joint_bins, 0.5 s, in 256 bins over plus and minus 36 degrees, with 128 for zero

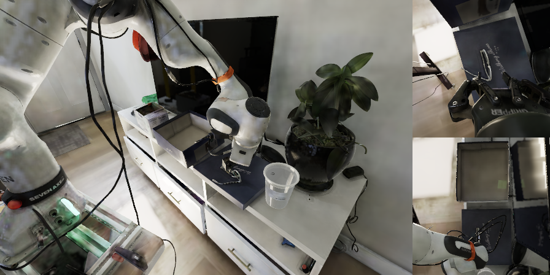R joints -26 44 -21 -108 61 136 36, 461 -381 107, 28 26 -92, 79 -60 7, 63. Camera -97 -589 633, 72 44 -54, 48 -88 -8

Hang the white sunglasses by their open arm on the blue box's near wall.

126 135 131 133 132 131 126 119
